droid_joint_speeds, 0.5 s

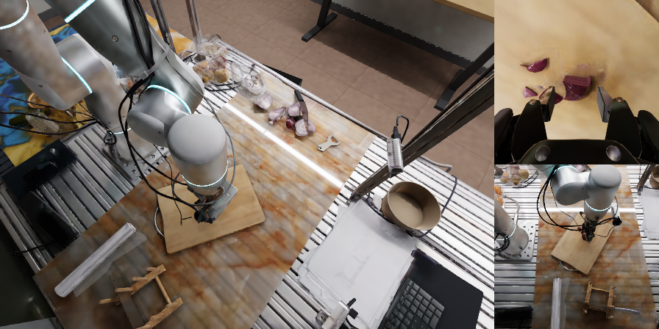R joints 6 -17 11 135 -3 57 15, 412 25 48, -8 0 -100, 8 -100 0, 50. Camera 658 -83 790, -31 34 -89, 75 67 0

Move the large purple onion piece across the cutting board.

[0.01, -0.04, -0.01, 0.01, -0.01, 0.04, 0.01, 0.48]
